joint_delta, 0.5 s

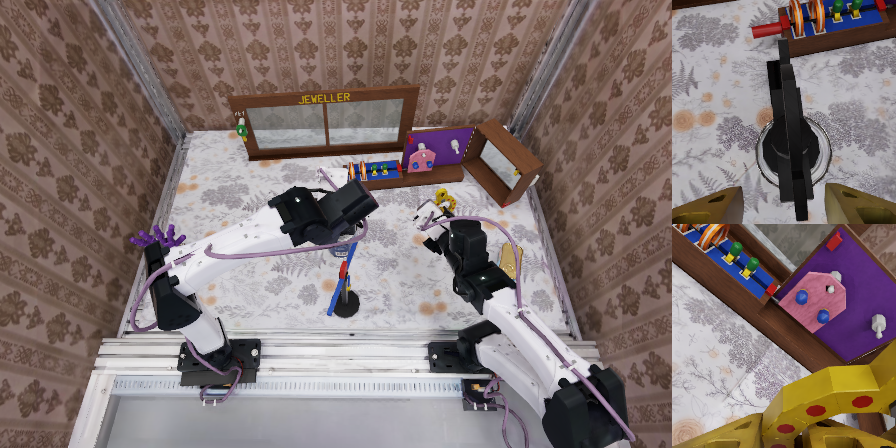R joints 20 45 25 -2 10 -36, 295 -224 185, 91 16 -39, 38 -70 60, 15. L joints -66 94 97 -66 -37 -49, 263 18 265, 68 -4 -73, -7 -100 -1, 34. Camera -172 -22 947, 50 4 -86, 2 -100 -4

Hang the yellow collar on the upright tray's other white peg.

R377695415850413514485 L487513520516431474499
